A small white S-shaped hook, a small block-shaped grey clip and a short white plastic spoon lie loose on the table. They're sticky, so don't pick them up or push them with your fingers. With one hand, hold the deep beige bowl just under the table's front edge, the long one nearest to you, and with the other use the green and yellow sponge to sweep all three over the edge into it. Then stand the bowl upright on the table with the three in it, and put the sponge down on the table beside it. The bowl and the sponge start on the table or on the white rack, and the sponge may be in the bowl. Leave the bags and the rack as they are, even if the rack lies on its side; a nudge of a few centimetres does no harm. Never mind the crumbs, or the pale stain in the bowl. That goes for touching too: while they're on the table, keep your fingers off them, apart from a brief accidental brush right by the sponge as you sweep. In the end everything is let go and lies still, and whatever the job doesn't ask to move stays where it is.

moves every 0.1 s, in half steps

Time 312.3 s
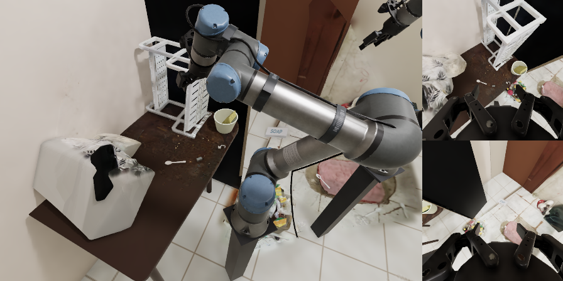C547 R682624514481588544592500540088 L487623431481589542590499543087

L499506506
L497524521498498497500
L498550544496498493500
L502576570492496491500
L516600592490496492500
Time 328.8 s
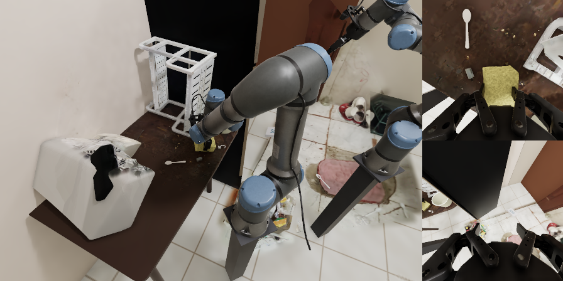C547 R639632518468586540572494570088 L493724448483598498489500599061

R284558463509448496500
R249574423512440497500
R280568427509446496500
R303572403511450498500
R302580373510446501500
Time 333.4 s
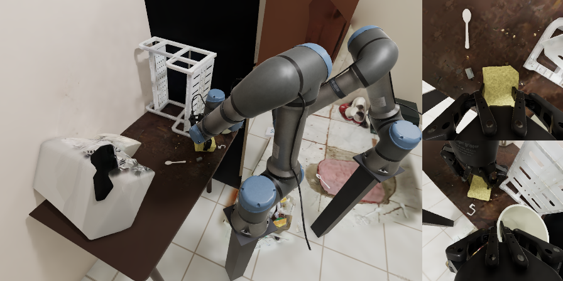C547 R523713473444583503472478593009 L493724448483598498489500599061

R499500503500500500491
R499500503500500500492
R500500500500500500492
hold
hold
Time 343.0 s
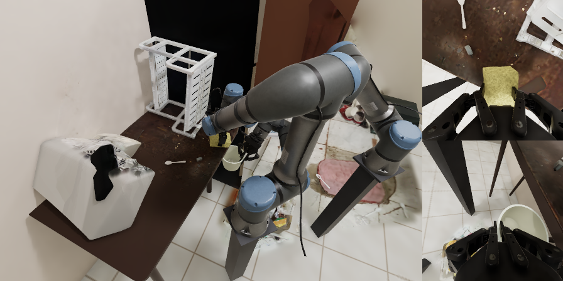C547 R541747439453581464421479557009 L510717450483599500501500600061

L427506494502528499490
L421508489502530499490
L416508485500532500490
L413508480501534502490
L414508477501534502490
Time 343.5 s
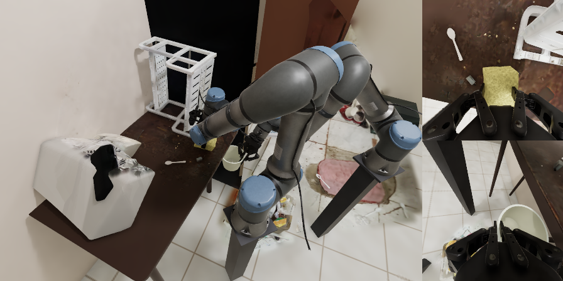C547 R541747439453581464421479557009 L491718447484599505526499596061

L416506473502532503490
L422506471500530504490
L432504472500528504490
L444504476499524503490
L457504480499516503490
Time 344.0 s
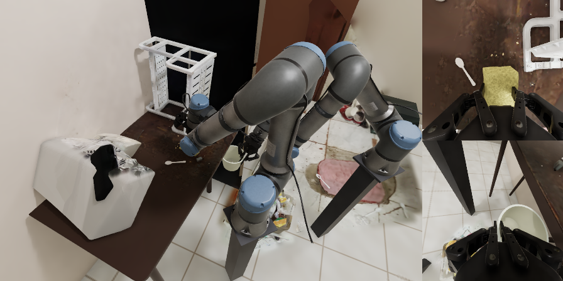C547 R541747439453581464421479557009 L475719441483598510547500588061

L474504488499510503490
L490502495
hold
hold
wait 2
R474502455502500499492
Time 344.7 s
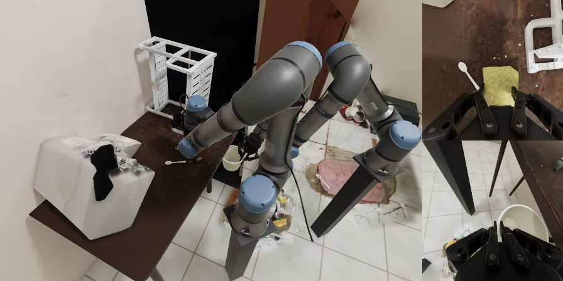C547 R540747438453581464421479557009 L473719440482598510550500587061

R431500363
R416502321
R451504379
R487504465
hold
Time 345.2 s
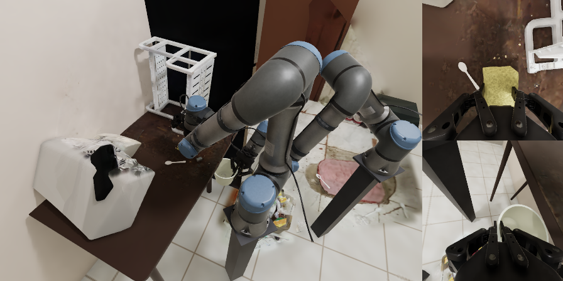C547 R529747415453581465421479557009 L473719440482598510550500587061

hold
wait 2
L500512500
L500524500
L500534500
L500526500
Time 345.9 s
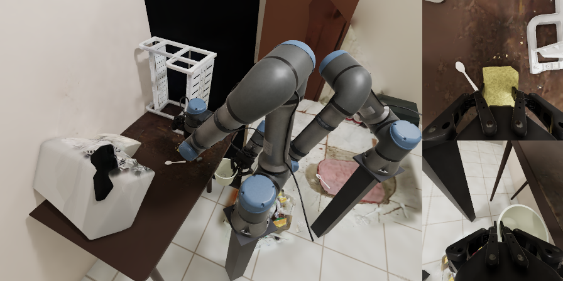C547 R530747415453581465421479557009 L473723440482598510550500587061

L500522500
L499520498
L505516497
L510508494
L521502489
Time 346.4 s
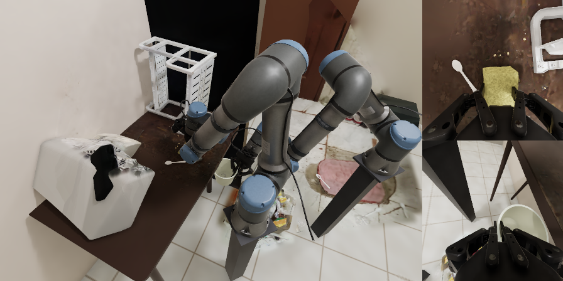C547 R530747415453581465421479557009 L474727439482598510550500587061

L527500487500498500490
L530500483500488500490
L528500480500480500490
L526500478500474500490
L517500486500484500490
